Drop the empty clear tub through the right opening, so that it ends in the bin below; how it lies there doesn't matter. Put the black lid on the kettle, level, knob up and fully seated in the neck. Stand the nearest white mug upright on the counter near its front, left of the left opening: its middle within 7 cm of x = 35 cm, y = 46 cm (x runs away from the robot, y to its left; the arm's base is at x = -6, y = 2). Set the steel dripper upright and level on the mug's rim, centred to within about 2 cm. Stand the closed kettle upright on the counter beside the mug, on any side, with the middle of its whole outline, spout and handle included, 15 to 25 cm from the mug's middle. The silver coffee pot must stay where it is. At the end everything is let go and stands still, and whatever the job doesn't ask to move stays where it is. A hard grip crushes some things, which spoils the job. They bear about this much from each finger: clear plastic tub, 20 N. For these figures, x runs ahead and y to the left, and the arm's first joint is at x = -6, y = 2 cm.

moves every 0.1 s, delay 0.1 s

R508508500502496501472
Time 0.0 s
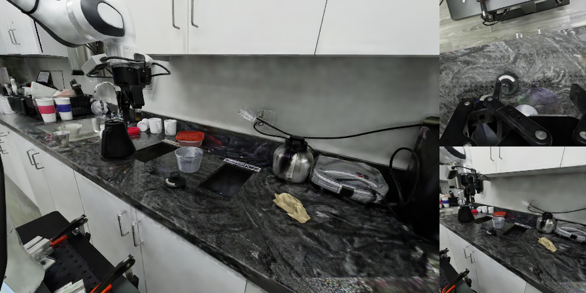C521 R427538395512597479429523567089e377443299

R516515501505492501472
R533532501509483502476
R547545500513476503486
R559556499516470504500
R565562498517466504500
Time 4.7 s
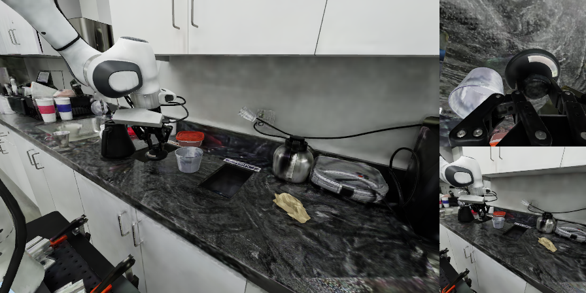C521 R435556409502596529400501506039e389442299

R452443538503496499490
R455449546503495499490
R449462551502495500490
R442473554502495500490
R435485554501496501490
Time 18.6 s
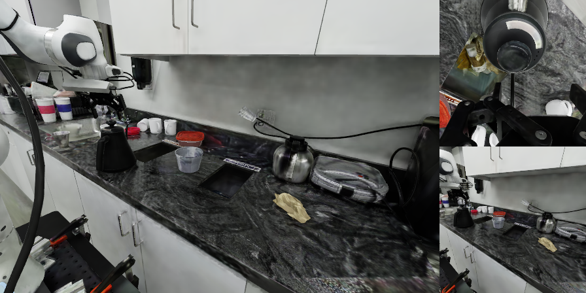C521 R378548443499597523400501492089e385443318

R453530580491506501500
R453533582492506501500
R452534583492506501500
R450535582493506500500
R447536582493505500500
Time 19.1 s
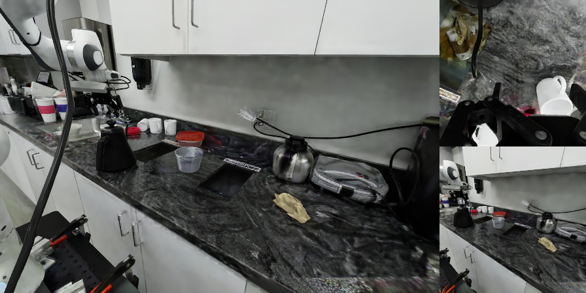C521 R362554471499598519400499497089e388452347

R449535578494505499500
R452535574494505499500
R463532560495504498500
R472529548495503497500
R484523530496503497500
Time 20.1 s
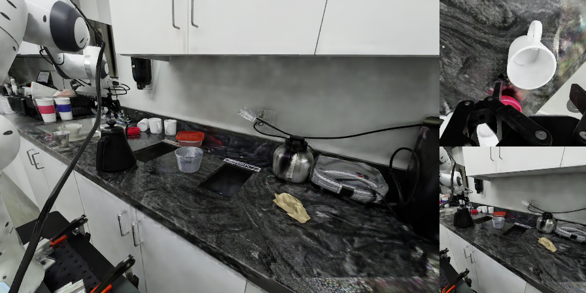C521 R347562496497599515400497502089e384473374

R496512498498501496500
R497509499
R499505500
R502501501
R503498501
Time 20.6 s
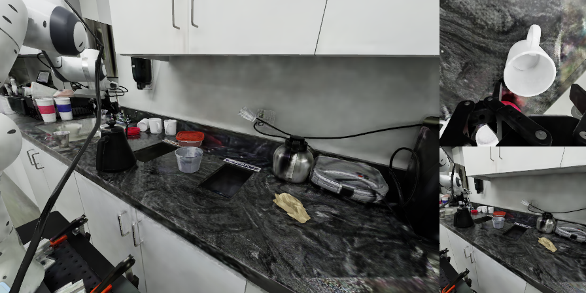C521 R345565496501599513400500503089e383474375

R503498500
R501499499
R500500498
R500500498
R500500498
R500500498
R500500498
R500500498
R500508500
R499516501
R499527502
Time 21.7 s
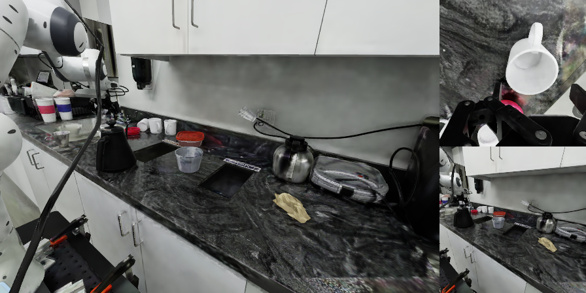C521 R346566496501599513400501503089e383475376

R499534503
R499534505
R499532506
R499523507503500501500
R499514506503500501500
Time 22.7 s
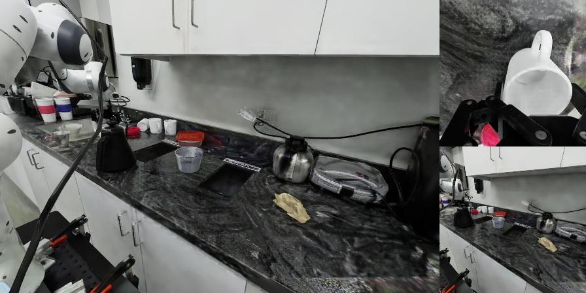C521 R346578496500599512400500502080e383479379

R500502503503500500460
R500493500502501500460
R500485495501501500460
R502482474500505500490
R504479455500508500490
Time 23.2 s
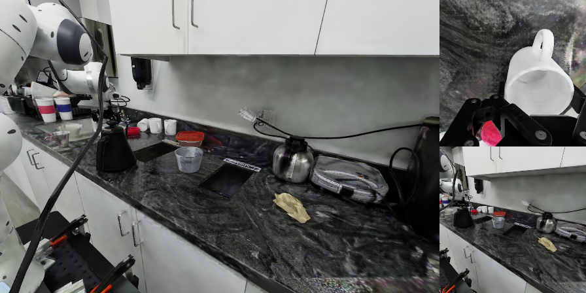C521 R346578496500599513400500503080e383476376

R507478429500512500490
R510479409500515500490
R512481400500516500490
R513483396499516500490
R513485413500514500490
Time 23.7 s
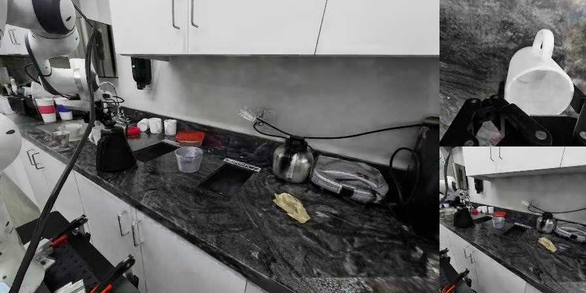C521 R346576469503599513402500520080e384461362

R512485431500511500490
R509486456501507500490
R506487476501505501490
R503488489501503501490
R501489496
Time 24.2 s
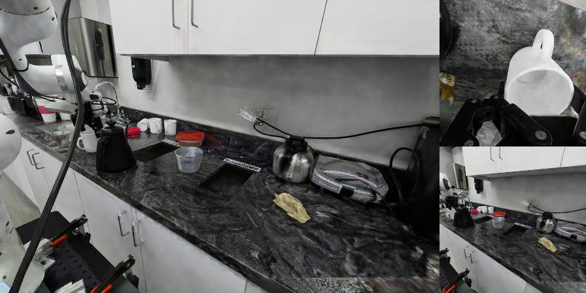C521 R349575455505599513404501527080e384452350

R500490499
R499489500
R499490500
R499492500
R499496499
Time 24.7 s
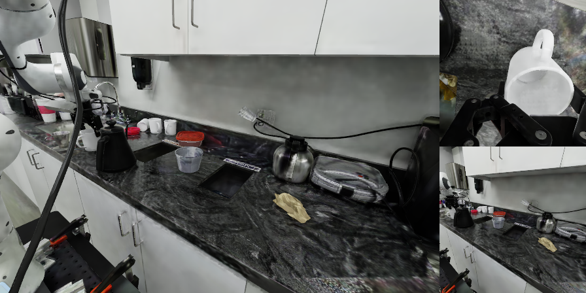C521 R349572455504599514404500528080e384451349

R500499498
R500501498
R500502498
hold
hold
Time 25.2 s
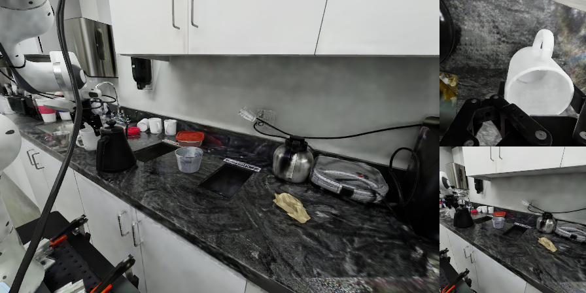C521 R349572455504599514404500528080e384451348

hold
hold
R500506500
R500512501
R500517501
R500520503
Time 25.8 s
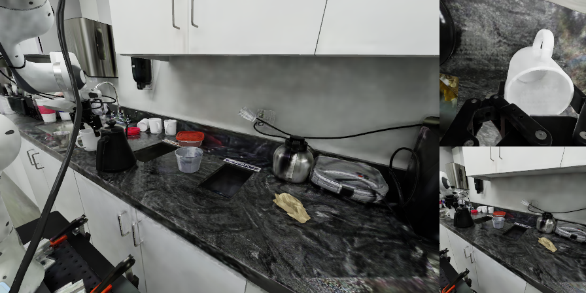C521 R349573454504599513404500528080e384451348

R499519504
R499515507
R499510508502500500514
R499507509503500500510
R500505510503500500510
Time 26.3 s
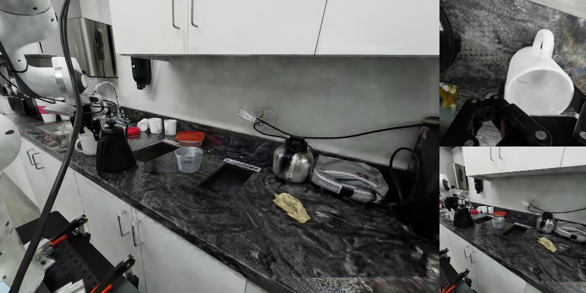C521 R349577452504599510404501528084e384452350

R500505510503500500505
R500495509
R500485507
R495475506500500500500
R490468503498500500500
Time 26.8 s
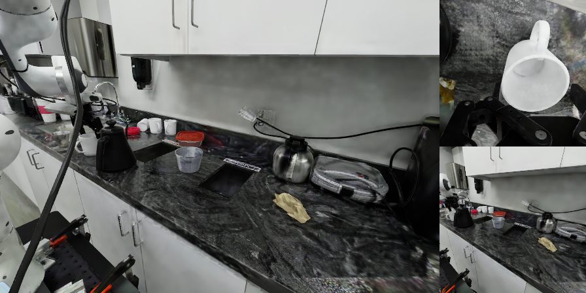C521 R349574455503599514404499528089e384452350

R468471502491500502500
R447476503485500504500
R426489508482500505500
R412502514480499506500
R410516517480500506500
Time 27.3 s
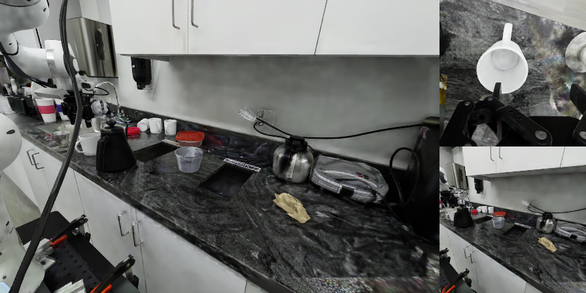C521 R332563457501600502404500527089e381455354

R412524519481501506500
R429525518484502504500
R445522515487502503500
R465516511491502502500
R479509506494502502500
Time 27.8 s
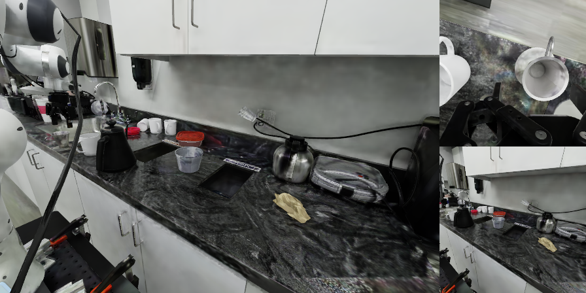C521 R309569462496599487404500527089e374469369

R487504502495502501500
R491502499496502500500
R491502496496501500500
R491503495496501500500
R492504496
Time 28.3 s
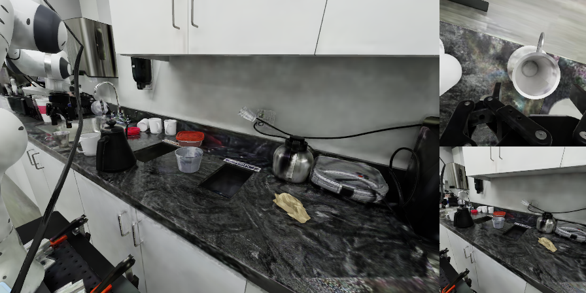C521 R307569462495599484404500528089e372473372

R495504498
R498503500
hold
R502499501
R502498500
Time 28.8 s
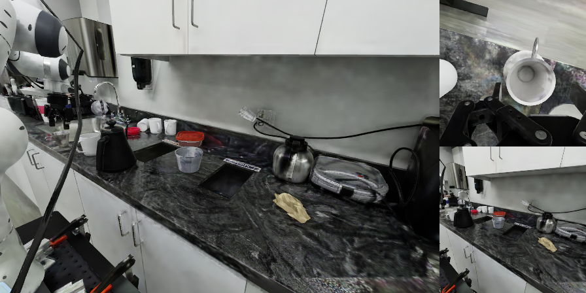C521 R306570462495598482404500528089e371475373

R502498500
R502499500
R502500499
R502499499
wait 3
R499510498
R497521498
R497530498
R497537500
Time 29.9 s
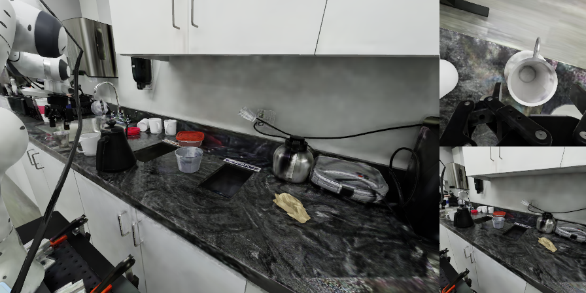C521 R306573461496598481404501528089e370476374

R497532503
R497525505
R497515505503500501460
R497508505503500501460
R497505505503500501460
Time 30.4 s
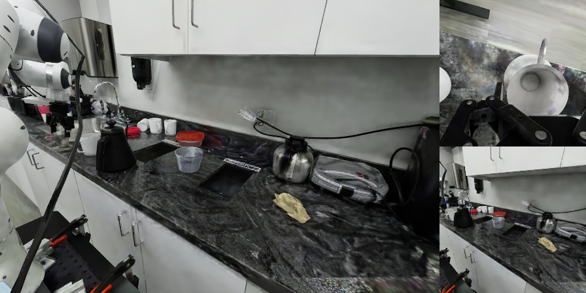C521 R306580461496598480404502528076e370478375

R498505505503500501460
R498506505503500501460
R498506505503500501460
R499496504503500501460
R500486502
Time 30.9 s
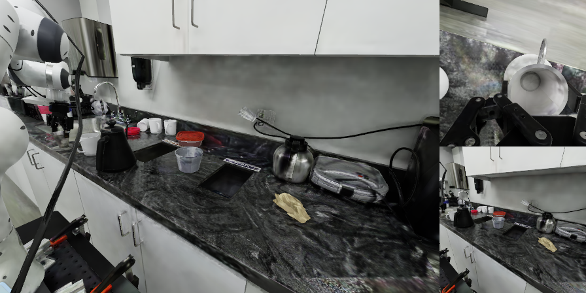C521 R305580462495598482404500528073e370477375

R504463501
R507442499
R521427495500502500490
R534420490499503500490
R555432484498505500490
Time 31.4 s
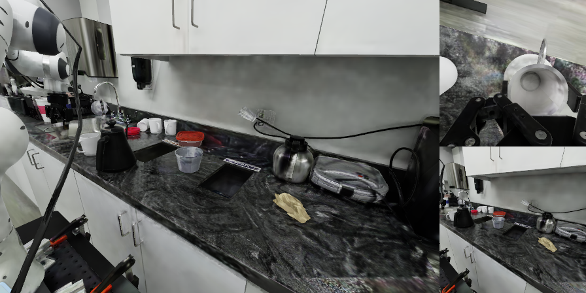C521 R308563463495599485405499530073e372471371

R570448479498506500490
R578469474497505500490
R578483471497504500490
R563492472497502500490
R547496475
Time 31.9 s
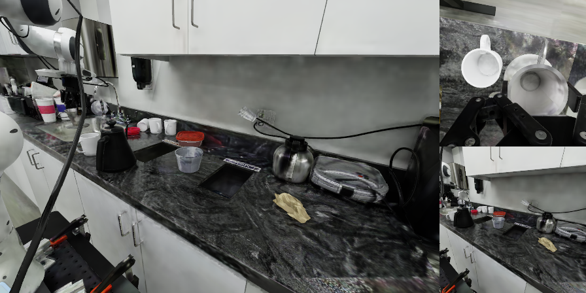C521 R334550460494599484408500538073e381460361

R526498481
R511498486
R503498491
R500498494
R500498496
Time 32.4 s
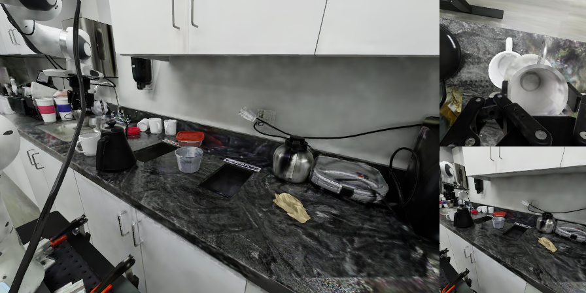C521 R340550456495598483408502539073e384456356

R500498497
R501498497
R501498498
R501498498
hold
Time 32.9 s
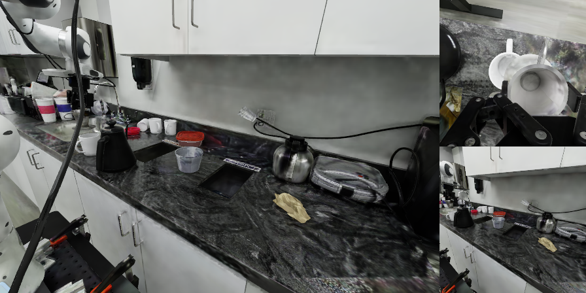C521 R340549455494598483407500537073e384455355

hold
hold
hold
hold
hold
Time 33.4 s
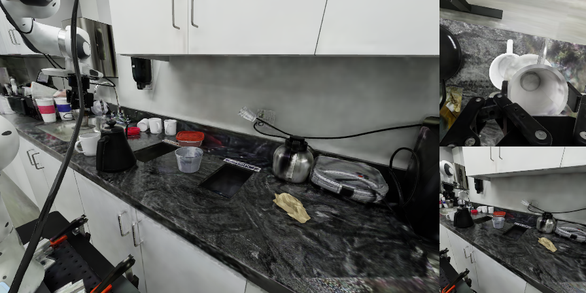C521 R341549455493598483407500537073e385454354

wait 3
R508502497
R515503492
R523510486
R529514481
R522518483
R515520487
R507516491
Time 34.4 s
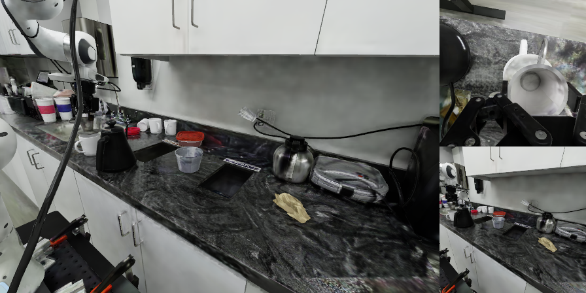C521 R348555451493598483407500538073e386453352

R502511494
R502504497
R502504497
R502504497500500500516
R502503497500500500516
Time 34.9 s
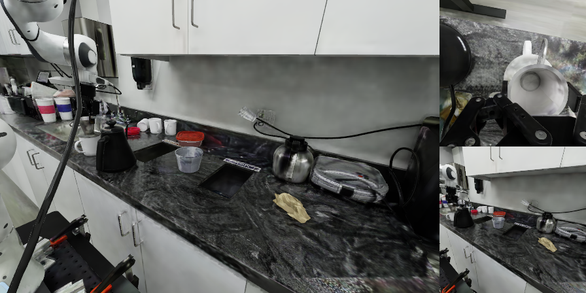C521 R348556450493598484407500538073e386452351

R502504497500500500516
R502503497500500500510
R502490499
R501477500
R505457500501501500500
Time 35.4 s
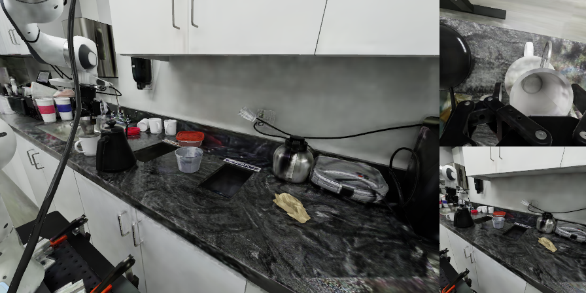C521 R348557450493598484408499538089e387452349

R510442498
R530443495502503499460
R548450493504505500460
R567472490506507500460
R580492485507508500462
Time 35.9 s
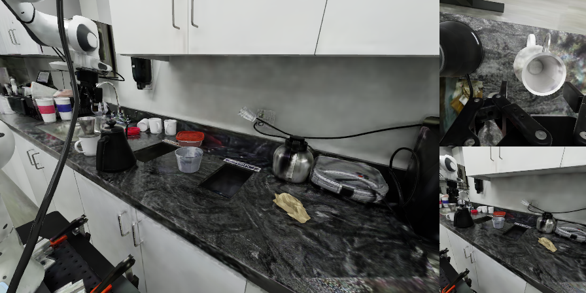C521 R359540451492599491409496542065e387447340

R584509483509509501472
R584518482511509501482
R581521480512509501493
R580521478512509500500
R578520475512509500500
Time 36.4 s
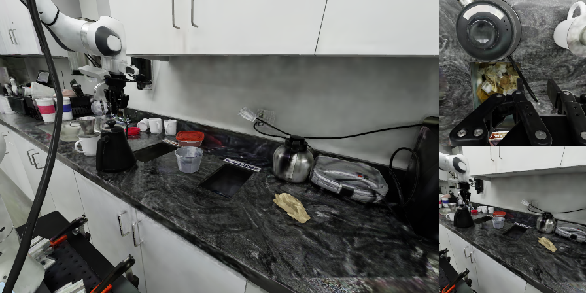C521 R393545446490599505415488552037e390443328

R577519474512509500500
R576518472512509500500
R575518472512509500500
R574518470512508500500
R573518470511508500500
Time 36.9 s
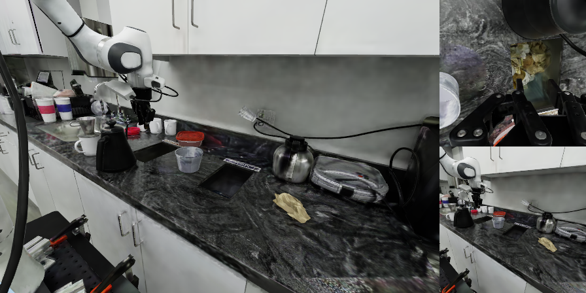C521 R424553436491597523423479560038e392442320

R573518468511508500500
R573518468511508500500
R572518467511508500500
R572519467511508500500
R568519470510507500500
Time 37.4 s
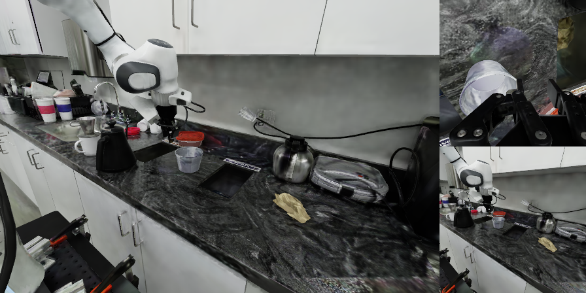C521 R453561421494592539432468566038e396442317

R565519473509506500500
R552517482507504500500
R541514490505503500500
R525508501
R515503509
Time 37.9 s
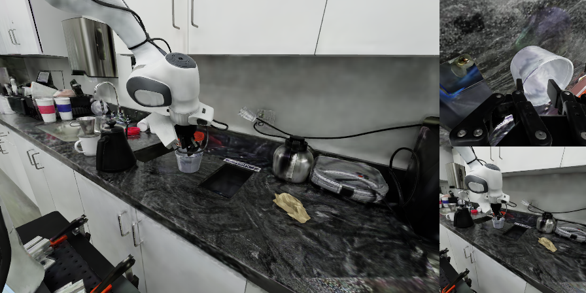C521 R471566409497588548438461567038e400442318

R509501513
R507500513
R506500512
R506500512
R505501511
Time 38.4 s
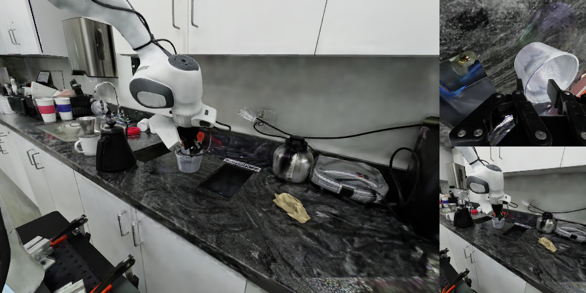C521 R473566411498587548437461567038e401443320

R502502509
R499502506
R497501503
R497499501
R497497499
